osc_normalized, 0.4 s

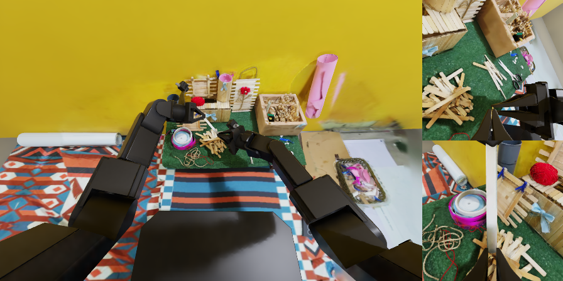R 569 -13 137, 52 75 -41, 84 -53 7, 7. L 606 58 214, 30 -78 -55, -45 -62 64, 1. Base. Camera 220 23 692, 50 0 -86, 1 -100 0

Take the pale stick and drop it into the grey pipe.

[0.003, 0.000, 0.001, 0.000, 0.000, 0.000, 0.60, -0.001, 0.001, -0.009, 0.000, 0.000, 0.000, 1.00, 0.000, 0.000, 0.000]
